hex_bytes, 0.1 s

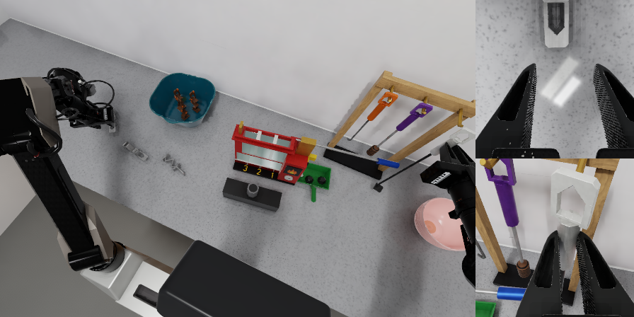R 435 407 212, 20 22 96, 98 0 -21, 16. L -460 654 432, -4 97 26, 99 0 17, 42. Camera 727, 0 91 42, 100 0 0

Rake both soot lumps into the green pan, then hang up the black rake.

800800800800800800FFF8077F580880B80A7F5938
